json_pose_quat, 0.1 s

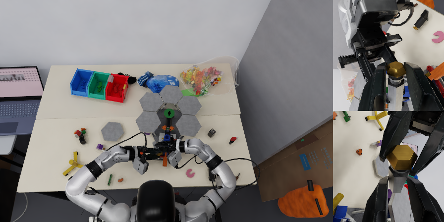R 279 2 216, 10 94 -33, 42 26 87, 20. L 242 -1 236, 11 -93 -36, -54 24 -80, 20. Camera -16 -21 1102, 47 -2 -88, -1 -100 1
{"right": {"position": [0.279, 0.002, 0.216], "rotation": [0.087, -0.203, -0.789, -0.574], "gripper": 0.020}, "left": {"position": [0.242, -0.001, 0.236], "rotation": [0.117, 0.266, -0.779, 0.555], "gripper": 0.020}}

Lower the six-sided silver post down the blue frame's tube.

{"right": {"position": [0.279, 0.003, 0.216], "gripper": 0.032}, "left": {"position": [0.243, -0.001, 0.236], "rotation": [0.117, 0.267, -0.779, 0.555], "gripper": 0.000}}
